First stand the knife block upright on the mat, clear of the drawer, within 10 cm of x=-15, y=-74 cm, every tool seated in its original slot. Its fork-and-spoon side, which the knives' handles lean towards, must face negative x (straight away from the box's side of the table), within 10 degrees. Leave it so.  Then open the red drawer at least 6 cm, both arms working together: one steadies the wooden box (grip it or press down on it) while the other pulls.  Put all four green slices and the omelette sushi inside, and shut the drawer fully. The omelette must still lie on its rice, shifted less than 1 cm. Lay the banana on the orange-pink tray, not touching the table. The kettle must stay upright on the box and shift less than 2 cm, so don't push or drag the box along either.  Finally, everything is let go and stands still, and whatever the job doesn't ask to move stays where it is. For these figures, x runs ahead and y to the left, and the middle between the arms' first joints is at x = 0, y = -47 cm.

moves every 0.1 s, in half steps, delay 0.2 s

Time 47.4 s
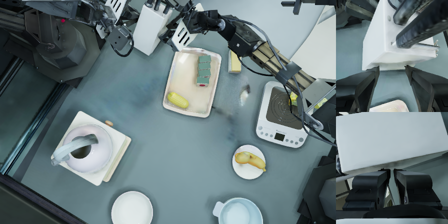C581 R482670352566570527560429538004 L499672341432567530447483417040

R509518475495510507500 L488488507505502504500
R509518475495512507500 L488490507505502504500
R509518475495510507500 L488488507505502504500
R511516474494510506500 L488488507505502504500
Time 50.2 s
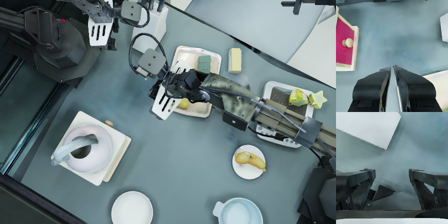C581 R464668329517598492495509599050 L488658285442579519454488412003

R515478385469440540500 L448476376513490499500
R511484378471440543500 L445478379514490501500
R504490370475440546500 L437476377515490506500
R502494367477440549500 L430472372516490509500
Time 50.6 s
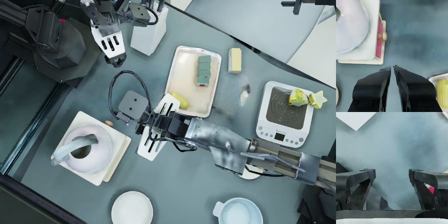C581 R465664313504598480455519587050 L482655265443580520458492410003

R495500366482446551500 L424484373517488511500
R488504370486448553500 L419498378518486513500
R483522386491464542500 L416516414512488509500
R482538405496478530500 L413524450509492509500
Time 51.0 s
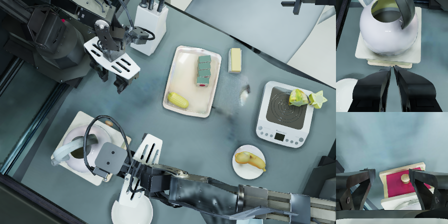C581 R463662289485593466418508556050 L469651240437574523464498407003

R485546431500492516500 L423528485505498504500
R487544450500498509500 L437528505
R491532471 L459520504
R492524486501500506500 L478514505
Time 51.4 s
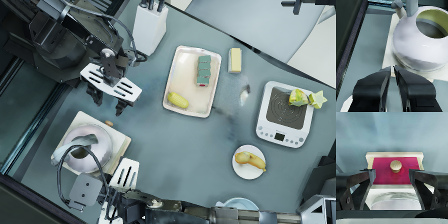C581 R461666278480590463413500549050 L458653233434572523467499406003

R493520492502500508500 L488506502
R494518494502500508500 L489508501
R494516494501500506500 L489510501
R494516494501500506500 L492504502
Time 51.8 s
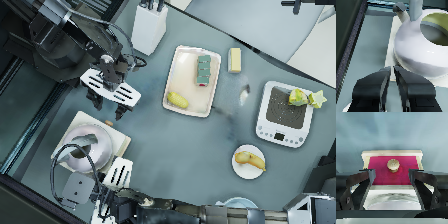C581 R461667276480590462412501548050 L455655234434572523466499406003

R494512497 L495502503
R495508498
R497504499
hold
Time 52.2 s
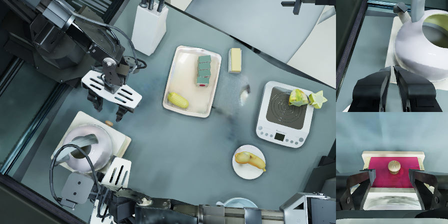C581 R460669275478590462412499548050 L454656234434571523467500406003

hold
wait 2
R497512495 L498514496501498502500
R496522489 L494526494
R495526482 L501538497
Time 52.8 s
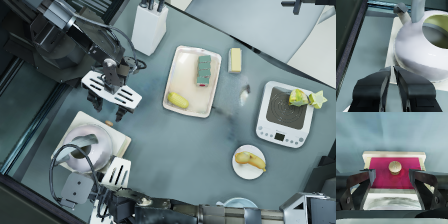C581 R460670275477590463412498548050 L454655234433570523467500406003

R495528482 L508544498499500494500
R495528482500498500500 L512542498498500492500
R494526485 L514544497499502489500
R497514490 L515542499499502489500
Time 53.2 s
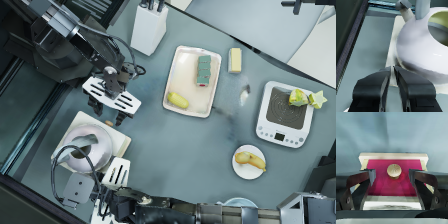C581 R459675272477590463412498548050 L453660234433570523468501405003

R500504496 L517546498498502488500
L516546496496502489500
L516542496497502490500
L517542498499500489500
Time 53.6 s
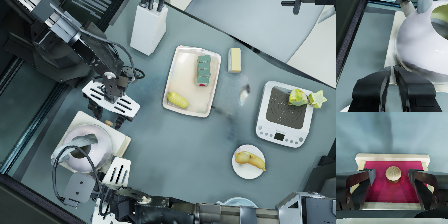C581 R458677271478590463412498548050 L454660234433571523468501405003

L517542498499502489500
L517542498497502490500
L515542499497502490500
L515544499496502489500
L515540499497502490500
L517542498497502490500
R501500497500500500484 L517542498499502489500
R502500495500500500484 L515542499499502489500
R502500495500500500471 L516544496496502489500
R502498495500500500479 L515542499497502490500
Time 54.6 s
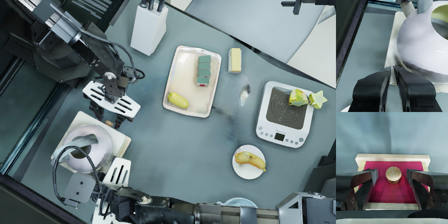C581 R458677271478590463412498548039 L454660234433571523468501405003

R501498497500500500489 L516542500499502489500
R501498497500500500491 L517544498499502489500
R501498497500500500491 L516544496496502489500
R501498497500500500491 L517544498496502489500
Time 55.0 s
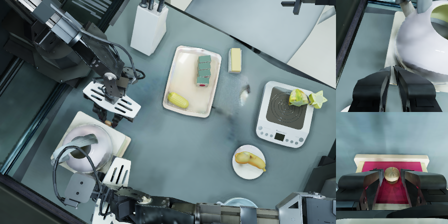C581 R459677271478590463412498547025 L454660234433571523468501405003

R509498513 L515542499497502490500
R518498529 L517542498497502490500
R527498549 L517544498499502489500
R532498558 L517544498498502488500
R534498561 L515544499496502489500
R532500562 L515542499497502490500
R534498561 L517542498497502490500
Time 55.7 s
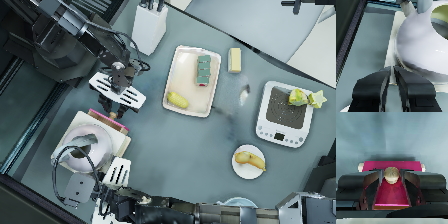C581 R463677278478590463412498548025 L454660234433571523468501405003

R533498560 L517542498499502489500
R532498553 L517542498499500489500
R527498545 L514540497497500490500
R518496529 L514542497497502490500
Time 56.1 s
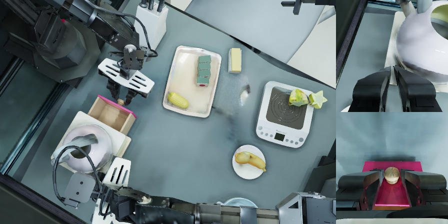C581 R468677288477590462412498548025 L454660234433571523468501405003

R510498515 L517542498496502489500
R507498508 L517542498499502489500
R506496503 L515542499497502490500
R506496503 L517544498499502489500
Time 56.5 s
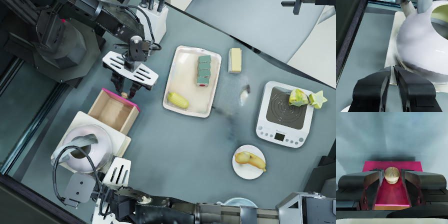C581 R470677292477590462412498548025 L454660234433571523468501405003

R507496505 L517544498498502488500
R505498504 L517544498498502488500
R505498502 L517542498497502490500
L515542499497502490500
L515544499497502490500
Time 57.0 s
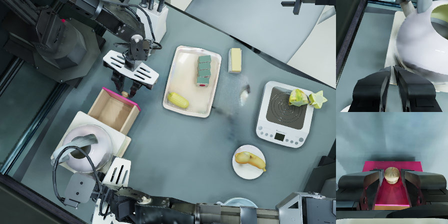C581 R470677292477590462412498548025 L454660234433571523468501405003

R504498498500498500519 L516544500496502489500
R502500499500500500519 L516544500496502489500
R500500500500500500512 L517542498497502490500
L516542496499502489500
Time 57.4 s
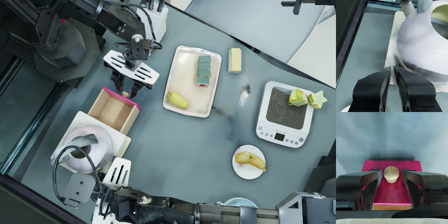C581 R471677292477590462412498548035 L454660234433571523468501405003

L515542499499502489500
L517542498497502490500
L517542498497502490500
R504484511500500500521 L511524499498502492500
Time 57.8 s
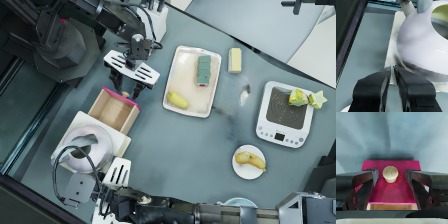C581 R471676292478590462412498548042 L454660234433571523468501405003

R512468521500500500521 L506504499498502496500
R548456529504492503511 L504492498
R577452528508486507500 L499478498498500501500
R602470524513476511500 L515470490
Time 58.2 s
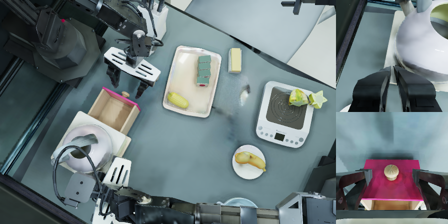C581 R472673294477589462412497547061 L454660234434572523468501405003

R614488517516472512500 L533468482
R620496523513466507500 L569458471499500498540
R619496530508462502500 L596456463497502495540
R618496545504458495500 L617474468495502482540
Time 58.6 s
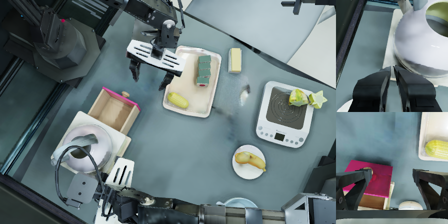C581 R490669298477591465406488532062 L457658233435572523467501406009

R617496555502458492500 L626494476493502474526
R610500556504460486500 L633514484491502466514
R603504555507460483500 L636520487490502465500
R580502543507470483500 L636522487490502465500
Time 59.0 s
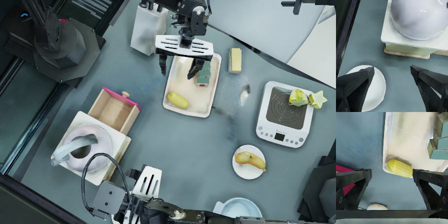C581 R513670306489592464401490505062 L479655228445581521466502406060

R560500531505480488500 L636522487490502465500
R534496516502490492500 L637520484488502466500
R517494507502496495500 L639522483488502466500
R508492502 L639522483488502466500
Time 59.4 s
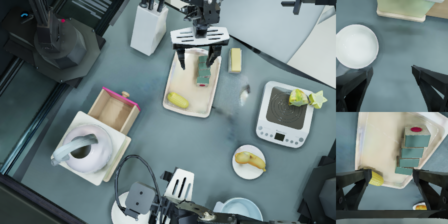C581 R524672312500594465401496490062 L501658225463591516467503406061

R505492502 L638522481489500467500
R505492502 L639522479486500467500
R505492502 L638520477486500467500
R504492503 L633522477487500468500
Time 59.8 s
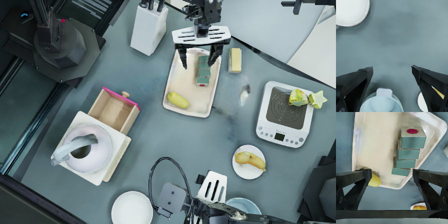C581 R524672312500594466401497490062 L520660223478597511468503405061

R503492501 L626520476485500469500
R503494501 L602518483488500474500
R503494501 L579516486491500480500
R500496500 L548516492495500487500
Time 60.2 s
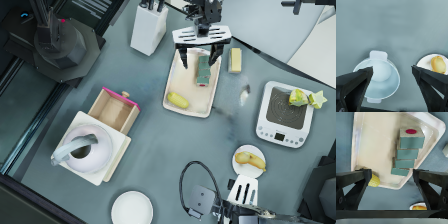C581 R524672312501594466401497490062 L542662218495600502469501405061

R501496502 L529514495497500490500
R500496500 L520512498498500492500
L517512498499502494500
L515512499499502494500
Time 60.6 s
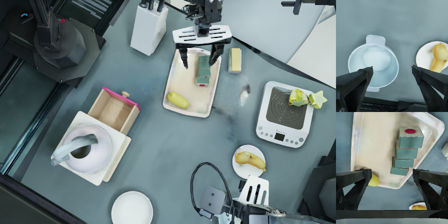C581 R525671312501594466401497490062 L546662217498600501469500405061

L515512499499502494500
L512510498
L509506500
L504504500
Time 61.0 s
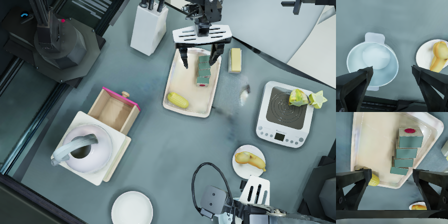C581 R525671312501594466401498490062 L548663217500600501469500405061

hold
hold
hold
R519502506
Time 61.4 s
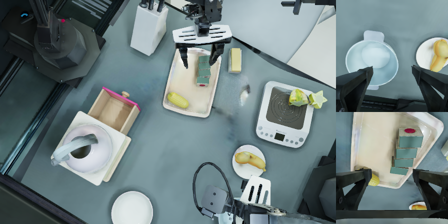C581 R525671312501594466401498490062 L548664217500600500469500405061

R537504514
R534522513
R522542511
R510550506
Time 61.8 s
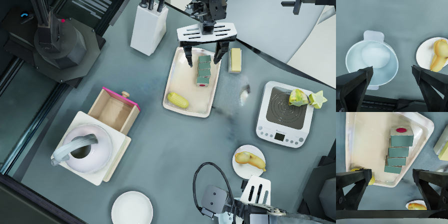C581 R529670314503594466401499489062 L548664217500600500469500405061

R504554503
R500552500
R495554498
R492542498
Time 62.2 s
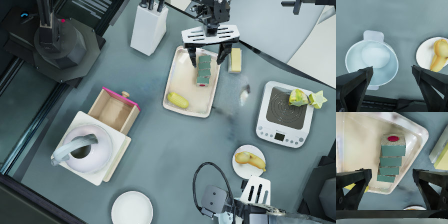C581 R532677315504594466401500489062 L548664217501600500469501405061

R490530499
R489520497
R487520498
R487520498
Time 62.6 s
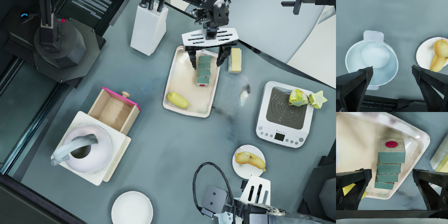C581 R532679315504594466401500489062 L548664217501600500469501405061

R490518499
R493514499
R495508498
R497504499
R497504499
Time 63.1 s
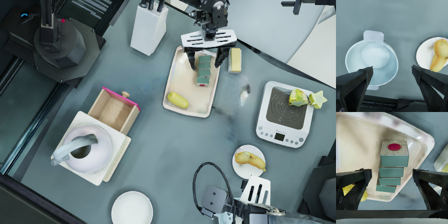C581 R531681314502594466401498490062 L548664217501600500469501405061

hold
hold
hold
R500498500500500500468
R501498502500500500468
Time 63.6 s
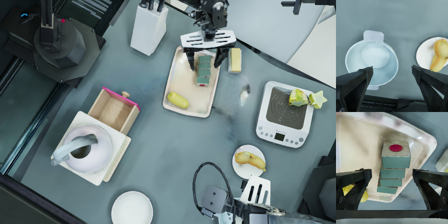C581 R530682314501594466401498490062 L548664217501600500469501405061

R500498500500500500481
R502498499500500500494
R502498499500500500494
R501500502500500500494
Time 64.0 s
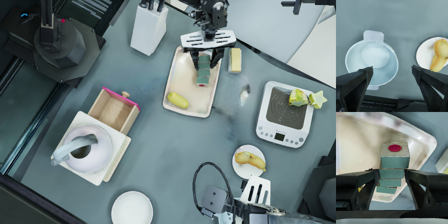C581 R530682314501594466401498490037 L548664217501600500469501405061

R500484500500500500504
R500468500
R504446500
R510426501
R512426500501500493500
R510436501501500493500
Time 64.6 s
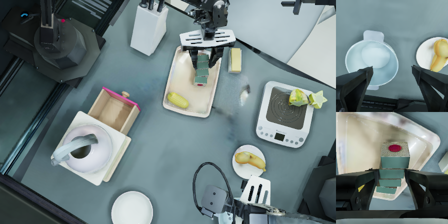C581 R529679314498594466401495490037 L548664217501600500469501405061

R510456501502498495500
R510468501
R511476503502498495500
R512478500501498493500
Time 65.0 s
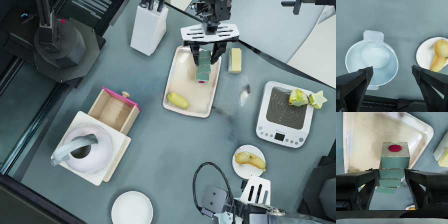C581 R529672314499594466401495490037 L548664217501600500469501405061

R512478500501500493500
R512478500501498493500
R508484498
R504490500
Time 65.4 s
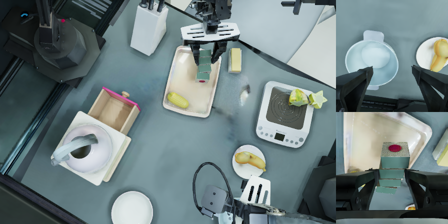C581 R530671315500594466401496490036 L548664217501600500469501405061

R503494501
hold
hold
hold
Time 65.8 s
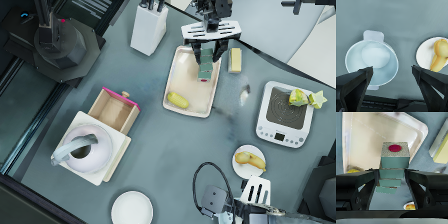C581 R530670315501594466401498490036 L548664217501600500469501405061

R487488489501506502500
R472474479504510503500
R445452462508516502500
R420442446509522504500
R402440442513526507500
R392444445515526507500
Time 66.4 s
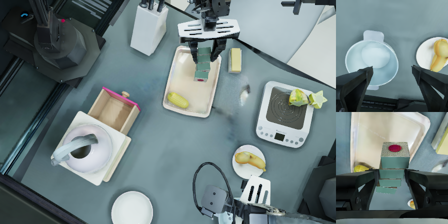C581 R524661311500595470400499496036 L548664217501600500469501405061

R387454448517526507500
R383464445520528507500
R381480444522530506500
R377490442523530505500
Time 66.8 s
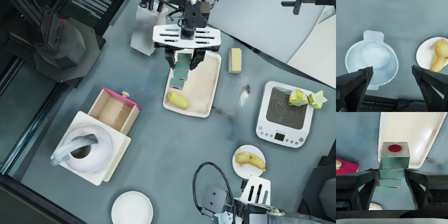C581 R507649301495598480401498511036 L548664217501600500469501405061

R377500446526532502500
R375508450529534498500
R373514460528538494500
R373518467529540491500
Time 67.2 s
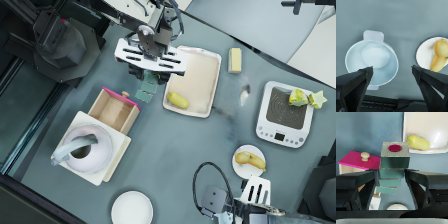C581 R486645291495600494404497528036 L548664217501600500469501405061

R401540477533530489500
R428560480536520487500
R458568486534512488500
R476566490529508491500
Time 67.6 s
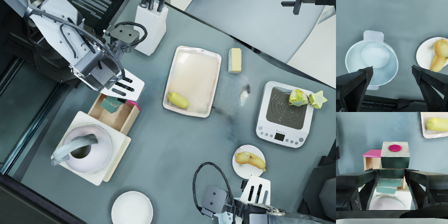C581 R470647285504600508410500543036 L548664217501600500469501405061

R488550500521506497500
R494534506514504501500
R495524507511502503500
R494524510511502503500
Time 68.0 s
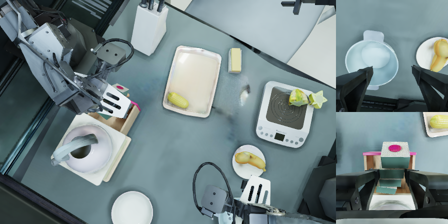C581 R466653283512598519411502546036 L548664217501600500469501405061

R494522510512502505500
R493522508510502506500
R494516506506502503500
R496510505
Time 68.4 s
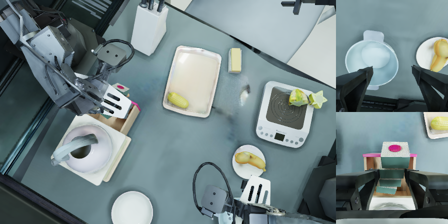C581 R466655284511597522411500546036 L548664217501600500469501405061

R498506501
hold
hold
hold
